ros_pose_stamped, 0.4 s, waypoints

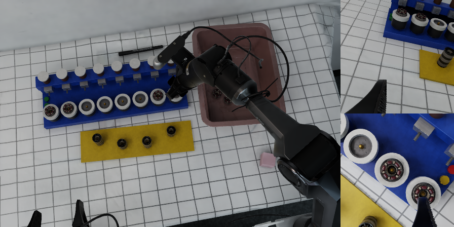R 435 -56 133, 28 22 -94, 58 -82 -2, 39. L 172 288 144, 93 -8 -37, 0 -98 21, 100. Camera 99 40 953, 29 -6 -95, -21 -98 0
right_pose: {position: {x: 0.4353, y: -0.0565, z: 0.1329}, orientation: {x: -0.938, y: -0.297, z: -0.167, w: 0.065}}
right_gripper: {position: 0.0393}
left_pose: {position: {x: 0.1719, y: 0.2879, z: 0.1443}, orientation: {x: 0.826, y: 0.060, z: 0.554, w: 0.085}}
left_gripper: {position: 0.0998}

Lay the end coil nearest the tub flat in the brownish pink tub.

right_pose: {position: {x: 0.4290, y: -0.0448, z: 0.0827}, orientation: {x: -0.953, y: -0.273, z: -0.126, w: 0.040}}
right_gripper: {position: 0.0401}
left_pose: {position: {x: 0.1719, y: 0.2879, z: 0.1444}, orientation: {x: 0.826, y: 0.060, z: 0.554, w: 0.086}}
